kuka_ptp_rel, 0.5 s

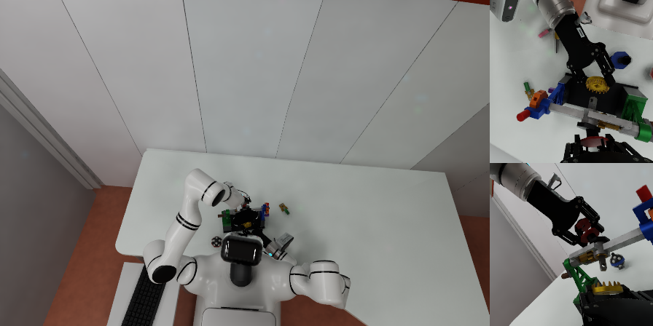R joints 4 108 21 54 -153 -53 30, 282 -4 103, 63 77 -9, 62 -56 -55, 48. L joints -136 -87 37 -96 -168 8 -67, 356 23 187, 29 -14 -95, -35 90 -24, 42. Camera -161 6 1423, 51 2 -86, 8 -100 3

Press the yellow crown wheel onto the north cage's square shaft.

R: PTP_REL {A1 -0.71, A2 -2.39, A3 1.45, A4 7.45, A5 1.27, A6 6.23, A7 -1.67}
R: GRIP(2.8)
L: PTP_REL {A1 -0.08, A2 -0.41, A3 -2.11, A4 2.53, A5 11.75, A6 4.56, A7 -13.13}
L: GRIP(0.0)
